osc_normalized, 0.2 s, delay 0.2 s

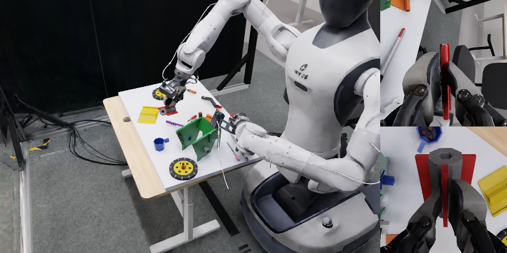R 510 -343 200, 47 6 -88, 50 -84 21, 6. L 279 -155 188, -30 -89 -33, -47 -16 87, 6. Camera 880 695 971, -32 -71 -63, -91 41 0

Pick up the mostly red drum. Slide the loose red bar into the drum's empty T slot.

[-0.020, 0.033, 0.034, 0.108, -0.006, -0.128, 1.00, 0.149, 0.044, 0.059, -0.074, 0.122, 0.099, 1.00]
